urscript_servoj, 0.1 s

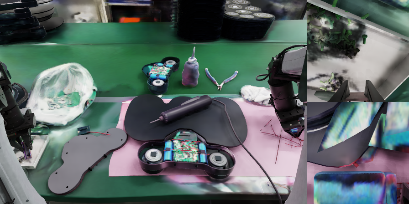R joints -15 127 91 -48 28 77, 402 -407 14, -3 -47 -88, -100 6 0, 94. L joints 35 117 85 -66 -1 10, 280 421 31, -14 -6 -99, 42 -91 0, 17. Camera -116 13 541, 76 4 -64, 3 -100 -3
servoj([-0.2632, 2.2141, 1.5942, -0.8431, 0.4824, 1.3412]) # right
rq_move(11) # right
servoj([0.6072, 2.0500, 1.4844, -1.1550, -0.0261, 0.1721]) # left
rq_move(210) # left

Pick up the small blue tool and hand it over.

servoj([-0.2620, 2.2196, 1.5985, -0.8532, 0.4755, 1.3471]) # right
rq_move(20) # right
rq_move(240) # left
